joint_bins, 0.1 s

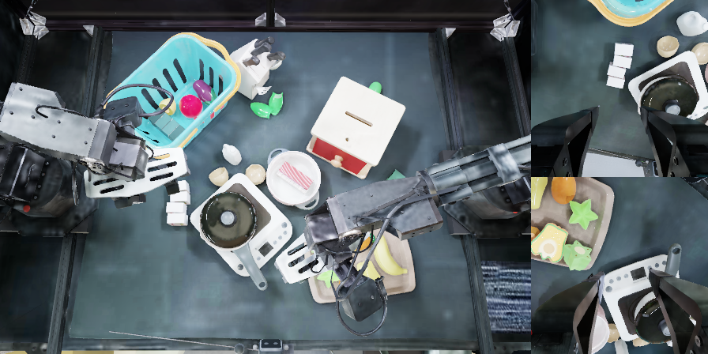R joints 16 9 4 10 67 -106, -157 -64 149, -20 8 -98, -48 86 17, 41. L joints -8 -16 28 0 77 -113, -44 198 185, 0 -2 -100, 25 -97 2, 44. Camera -187 16 799, 27 -1 -96, 0 -100 1

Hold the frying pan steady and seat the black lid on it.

128 128 129 128 128 128 172 128 127 128 128 128 128 183
